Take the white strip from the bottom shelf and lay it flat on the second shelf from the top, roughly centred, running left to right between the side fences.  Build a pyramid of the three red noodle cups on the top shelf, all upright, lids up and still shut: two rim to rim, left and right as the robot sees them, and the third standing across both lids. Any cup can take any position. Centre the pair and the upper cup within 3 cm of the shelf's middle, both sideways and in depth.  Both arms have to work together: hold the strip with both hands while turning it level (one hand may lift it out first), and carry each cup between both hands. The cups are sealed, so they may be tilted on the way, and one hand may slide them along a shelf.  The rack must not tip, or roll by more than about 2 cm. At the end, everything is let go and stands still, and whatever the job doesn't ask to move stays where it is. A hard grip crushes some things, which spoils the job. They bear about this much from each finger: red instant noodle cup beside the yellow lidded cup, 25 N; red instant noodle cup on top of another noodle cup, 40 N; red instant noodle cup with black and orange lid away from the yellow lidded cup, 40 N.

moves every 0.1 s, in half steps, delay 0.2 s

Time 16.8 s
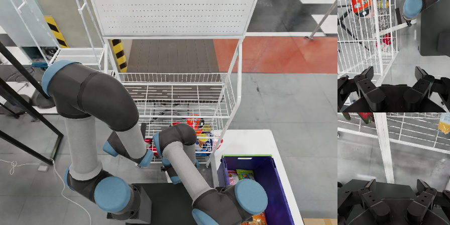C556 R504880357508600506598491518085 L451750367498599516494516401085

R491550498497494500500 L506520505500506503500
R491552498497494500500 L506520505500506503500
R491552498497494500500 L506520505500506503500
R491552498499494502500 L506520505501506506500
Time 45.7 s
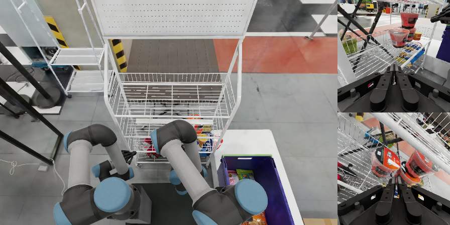C556 R522808379514547587583446516004 L438825374575534556561495421002

R502530514509504514500 L527538511497494490500
R502524511506502512500 L521530509498496493499
R502524511506502512500 L524528511498496493499
R503524512505502514490 L529524512499496494499
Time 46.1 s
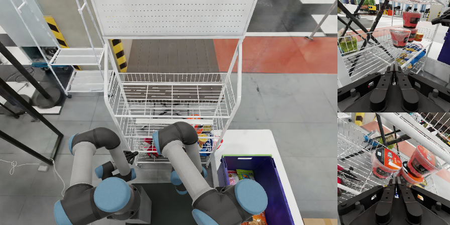C556 R522812381512544589586451513002 L441830375575532558563492423001

R502526514506502515497 L532524514499494494499
R503526515506502515497 L536524515499494494499
R503528515506502515497 L538524516499494494499
R503522512506502512500 L530520513498496496499
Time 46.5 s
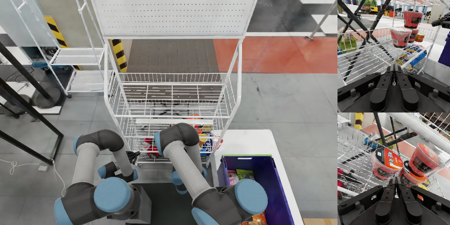C556 R522815383510543590589455511001 L445833377575530559564490424001

R505520514504502511500 L531518516500496497499
R505520514503502512500 L532516517500496497499
R506520515505502514499 L534514521501494496499
R507522518503500515499 L537514524501494496499
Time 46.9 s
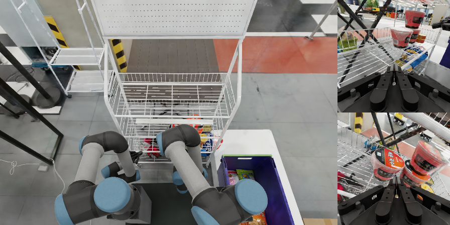C556 R522818384509541591591459510001 L448836378574529560566488425001

R507522518503500515499 L539514525501494496499
R505518514503500512499 L533512520
R505516514503500512499 L531512521501496496499
R506516515503500512499 L531510521
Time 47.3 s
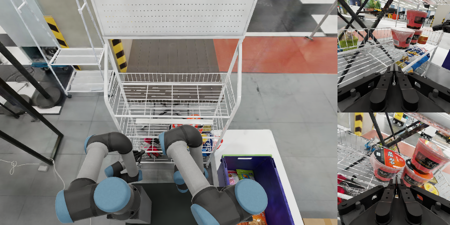C556 R523821386507540591593465509001 L453838381573528562567487427001

R508516516503500512499 L533510525501496496499
R508518519503500512499 L537510528501496496499
R508518519502500514499 L538510529501494496499
R506514515502500511499 L530508523
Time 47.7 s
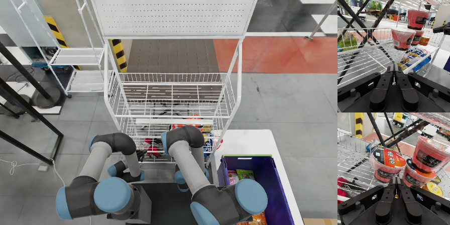C556 R524823388505539592595469508001 L457839384573526563568486428001

R506514515502500511499 L529508525
R506514515502500511499 L531508526501496496499
R508516516502500511499 L534508528501496496499
R508516519502500514499 L535508530501494496499
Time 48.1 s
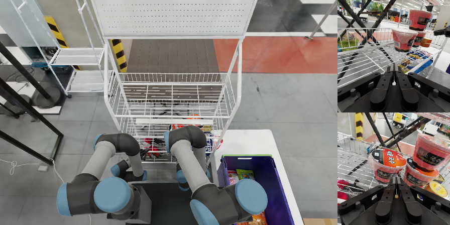C556 R525824390503539592596473508001 L461840387572525565569485429001

R508516519502500514499 L536508532501494496499
R506514515502500511499 L529508525
R508514516502500511499 L529506527
R508514516502500511499 L529506527500496497499
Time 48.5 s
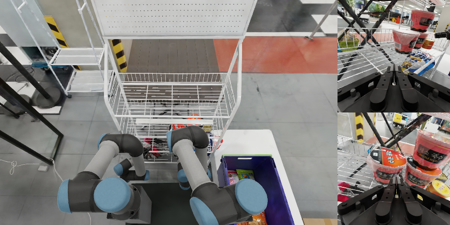C556 R526826391501538592597478508001 L464841390571524566570484431001

R509514517500500513499 L533506530501496496499
R509514517502500514499 L534506531501496496499
R508516519502500514499 L536506532501494496499
R506512515502500511499 L528504526
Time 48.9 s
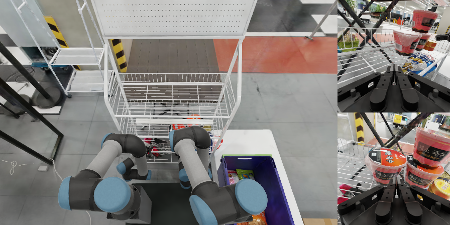C556 R527828393499538593598483508001 L468842394570523568571483432001

R508512516502500511499 L529504527
R508512516502500511499 L528502529498496499499
R508514516502500511499 L528502529
R508514516502500511499 L528502529497496498499
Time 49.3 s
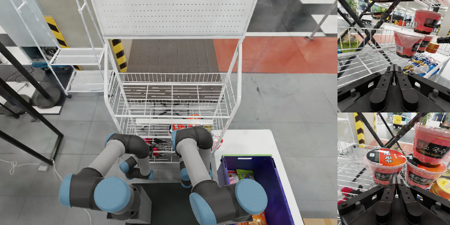C556 R528829395497537593599487508001 L472843397569522569572482433001

R508514516500498510499 L528502529
R506512515500498510499 L527500528
R506510512498498509499 L523500525
R504510511500500507499 L520500523
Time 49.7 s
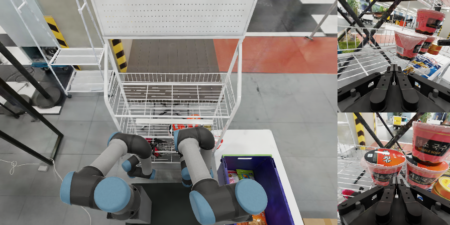C556 R529831397496536593599491508001 L475843400568522570573481434001

R506510509500500507499 L519498522498498499499
R506508509500500507499 L516498522
R504508508500500507499 L516498522
R504508508500500507499 L514496521
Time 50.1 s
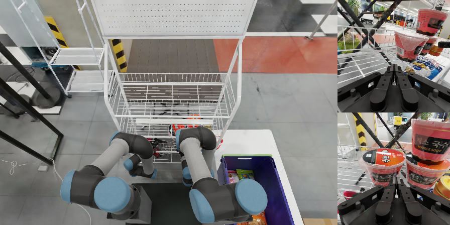C556 R529832398494536593599494509001 L477843402568522570573480435001

R504508508 L514496521497498500499
R502506507 L513496520
R502506507499500504499 L513494520
R502506507 L511496518
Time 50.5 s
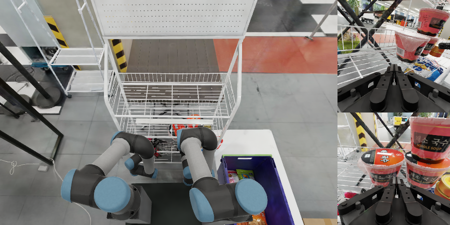C556 R530833399493535593600497509001 L479843404568523570574480436001

R504504505 L511496516
R502504504500500503499 L509496514
R502504504 L507494513
R502504504500500503499 L507494513
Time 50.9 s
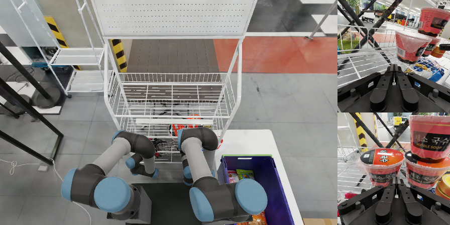C556 R530833400493535593600498509001 L480843405567523570574479436001

R502504504 L507494513
R502504504499500504499 L506494515
R502504504 L508494516
R502504504 L508494516500498500499
